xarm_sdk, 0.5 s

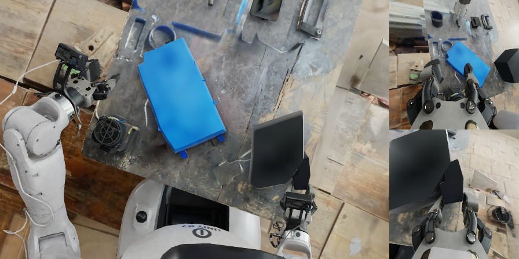R 206 -296 105, 88 -12 -45, -3 -98 19, 43. L 447 275 267, 69 -45 -57, -37 -89 26, 51. Camera 280 36 1195, 5 0 -100, 11 -99 1
right.set_servo_cartesian([206.1, -295.5, 104.9, 156.9, -60.7, 18.4])
right.set_gripper_position(307)
left.set_servo_cartesian([446.9, 275.1, 266.6, 155.2, -51.2, -2.4])
left.set_gripper_position(362)

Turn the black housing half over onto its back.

right.set_servo_cartesian([229.1, -297.0, 116.4, 183.4, -68.0, -6.8])
right.set_gripper_position(0)
left.set_servo_cartesian([436.0, 211.2, 271.2, 136.4, -45.2, 4.3])
left.set_gripper_position(352)
